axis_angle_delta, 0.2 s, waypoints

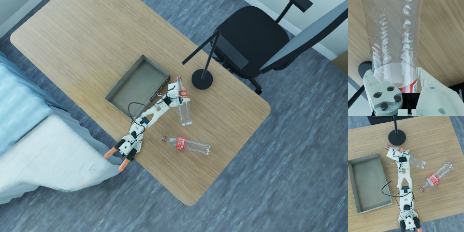R 297 -58 92, 36 -9 -93, -69 65 -33, 62. Camera 40 -228 1191, 16 13 -98, 64 -77 1

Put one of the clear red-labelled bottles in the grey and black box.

position: -0.8 2.1 1.1; rotation: 0.61 0.17 -0.78 3.4; gripper: 2.2
